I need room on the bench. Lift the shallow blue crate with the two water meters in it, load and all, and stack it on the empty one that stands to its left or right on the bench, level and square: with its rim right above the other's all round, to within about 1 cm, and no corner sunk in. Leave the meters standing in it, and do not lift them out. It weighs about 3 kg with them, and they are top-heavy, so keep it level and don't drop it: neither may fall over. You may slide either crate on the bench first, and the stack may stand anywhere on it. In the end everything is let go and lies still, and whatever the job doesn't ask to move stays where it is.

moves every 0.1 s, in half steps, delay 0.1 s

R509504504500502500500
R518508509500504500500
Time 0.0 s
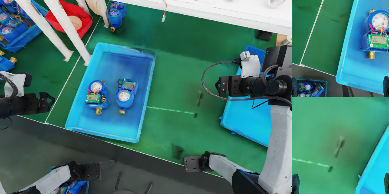C570 R574626312498587550600499507098 L397628299499589546600499505098

R541522523500510498489
R561536536499516496489
R579556544497520494484
R590568545495524495489
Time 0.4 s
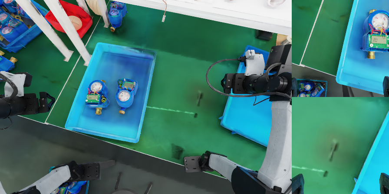C570 R582630316502586550600498499085 L397628299499589546600499505098

R593578542495526493484
R593582540495526493488
R588590535495528493485
R583596534495530493490
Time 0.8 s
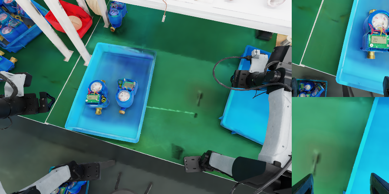C570 R599644326512586549599495484060 L397628299499589546600499505098

R574602525493530493495
R567602520493532495500
R553598513493530495500
R544592508495528495500
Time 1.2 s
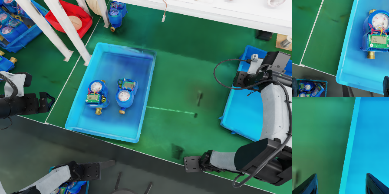C570 R609661331521586545595492470056 L397628299499589546600499505098

R533580502495526495500
R528572499495524497500
R520560496495518497500
R513552496497512496500
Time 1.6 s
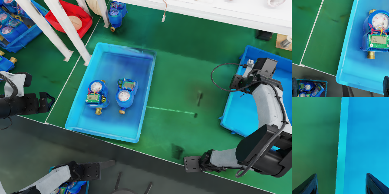C570 R613673332527587542591491460056 L397628299499589546600499505098

R509536496497508496500
R508526497498506498500
R508516497
R508510497
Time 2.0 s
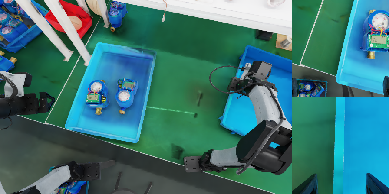C570 R614677332528587541590490459056 L397628299499589546600499505098

R506508499
R506506499
R506506499
R506506499
R504506499
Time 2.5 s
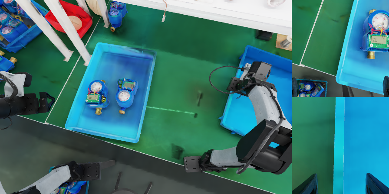C570 R614677332529587541590490458056 L397628299499589546600499505098

R504504499
hold
hold
hold
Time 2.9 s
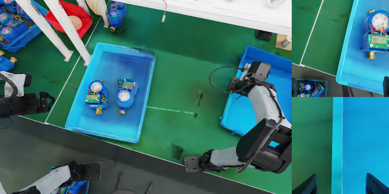C570 R614678332529587540590489457056 L397628299499589546600499505098

hold
R500510500
R500522500
R499538496
R499548494
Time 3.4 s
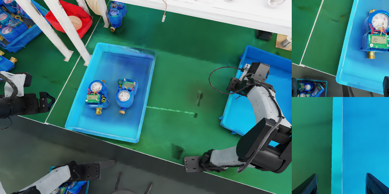C570 R615680332530586541590489457056 L397628299499589546600499505098

R499552494
R499552494
R499544494
R497538494
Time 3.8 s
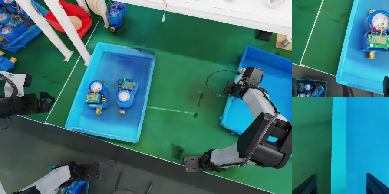C570 R614688332530586541590489457056 L397628299499589546600499505098

R499522496498500500474
R499510496498500500474
R500502498500500500488
hold
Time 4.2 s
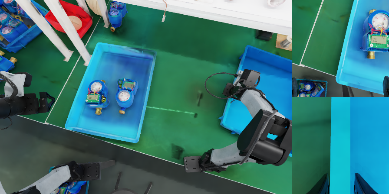C570 R614692332530587540590489457030 L397628299499589546600499505098

hold
hold
R500500498500500500470
R498500498500500500470
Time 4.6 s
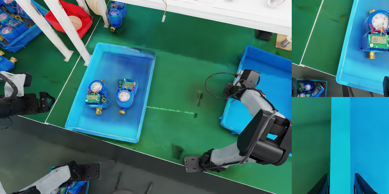C570 R615691332531586540589489457022 L397628299499589546600499505098

R495510495496500503487
R494508499499500508487
R494508499501500508488
R494500499501500508490
R494494499501500508490
R494488501501500508490
R494484501501500508490
R496482503503500508490
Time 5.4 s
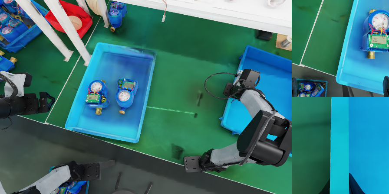C570 R615691331533586539589485458013 L397628299499589546600499505098

R497480505503502508490
R495480505505502507490
R495480507505502507490
R495480507506502509490
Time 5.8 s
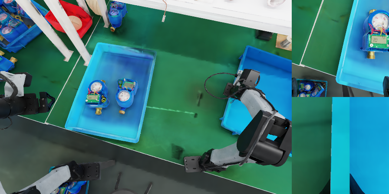C570 R615691331533586538590484458012 L397628299499589546600499505098

R495480507506502509490
R495482507508504509490
R494484509507502507490
R491486508507502507490
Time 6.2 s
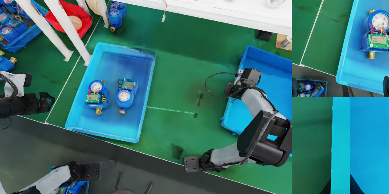C570 R615690331533587538590484459012 L397628299499589546600499505098

R489488508507502507490
R481490508507502505490
R473490509507502505490
R461492509507500505490
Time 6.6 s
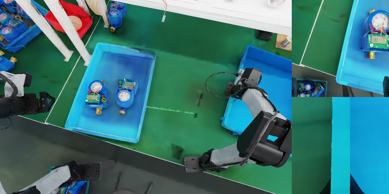C570 R616689331532587538590485458012 L397628299499589546600499505098

R452494507505500505490
R436500506503498506490
R420502507503494506490
R406502507503492506490
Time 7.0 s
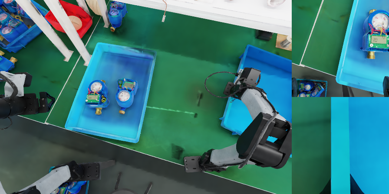C570 R612688330534586537589484457012 L397628299499589546600499505098

R398500509505490507490
R390498510505490507490
R382496513507488507490
R377496514507486507490
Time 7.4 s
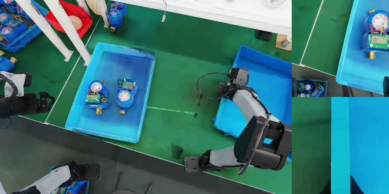C570 R601689330533587536589484457012 L397628299499589546600499505098

R373494515507484507490
R395490517509486506490
R395488517509486506490
R389488518511484506490
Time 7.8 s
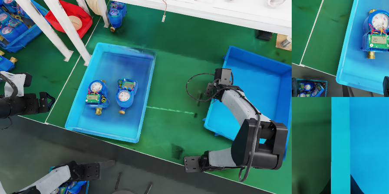C570 R590690330533587536590483459012 L397628299499589546600499505098

R389486518511484506490
R384486521512482508490
R382484522512482508490
R385482525514484508490
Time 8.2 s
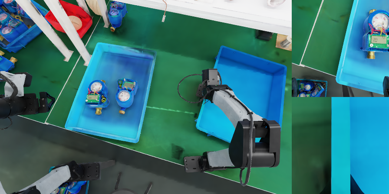C570 R577691329532588536591482462012 L397628299499589546600499505098

R381480528514484508490
R378480533514484508490
R383478538514484508490
R379480540516484507490
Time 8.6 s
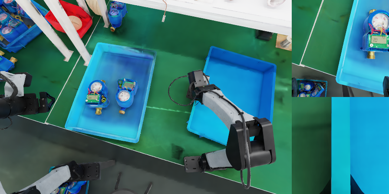C570 R566691328531588536592482465012 L397628299499589546600499505098

R375478539516482507490
R377478539516482509490
R371480538514480510490
R365478539514480510490
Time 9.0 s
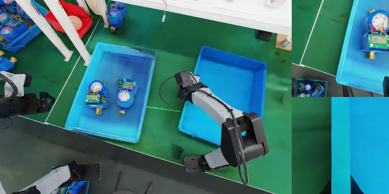C570 R555691329531588536592481467011 L397628299499589546600499505098

R366478537514480510490
R362478535514478512490
R358478534514478512490
R374480533514480512490
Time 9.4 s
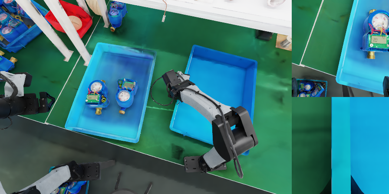C570 R541691330531588537593480469011 L397628299499589546600499505098

R371478530514478512490
R367478530514478512490
R363478529514480512490
R367480526514480512490
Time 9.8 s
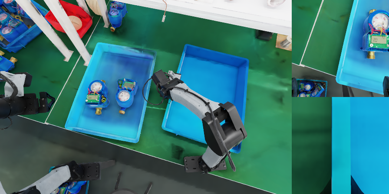C570 R531691331530588537594480471011 L397628299499589546600499505098

R380480524516482511490
R391478524516482511490
R402480522514484512490
R408480521514484512490
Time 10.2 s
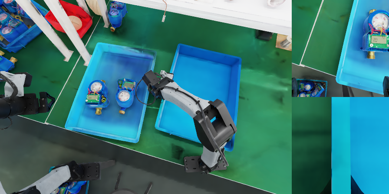C570 R523691332530587538594480472011 L397628299499589546600499505098

R420484521514484512490
R428490519514482512490
R432496519514482512490
R434502518514482512490
